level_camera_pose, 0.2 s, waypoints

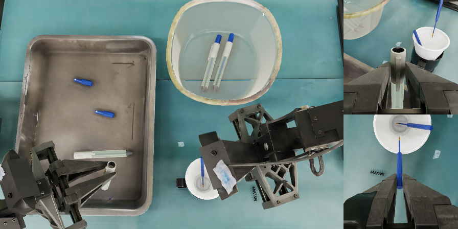R 121 639 81, -22 97 -8, -31 1 95, 5. L -108 634 73, 85 34 40, 46 -11 -88, 14. Camera 812, 0 97 26, 100 0 0
R530660270478597492469501595005 L473658268585534540546489412014

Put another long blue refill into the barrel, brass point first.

R530649271475597492470500595000 L473658268585534540546489412000
